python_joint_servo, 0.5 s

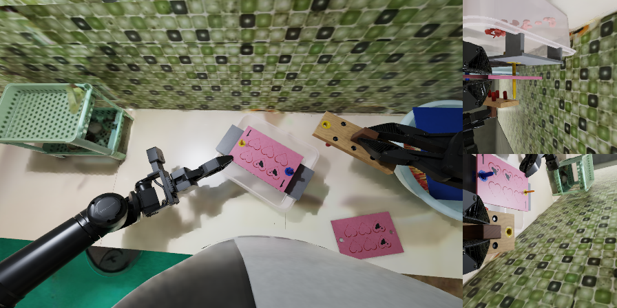R joints 33 -17 -34 -143 -10 30 79, 292 -214 238, 45 79 -43, 87 -49 0, 18. L joints 29 54 -21 -110 107 20 -36, 256 87 127, 50 -87 0, -1 0 100, 5. Camera 144 44 607, 26 8 -96, 6 -100 -6
right.servo_j([0.571, -0.292, -0.593, -2.498, -0.167, 0.519, 1.373])
right.gripper.move(0.018)
left.servo_j([0.511, 0.950, -0.374, -1.921, 1.860, 0.357, -0.628])
left.gripper.move(0.005)

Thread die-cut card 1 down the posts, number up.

right.gripper.move(0.000)
left.servo_j([0.486, 0.926, -0.395, -1.876, 1.837, 0.367, -0.651])
left.gripper.move(0.000)
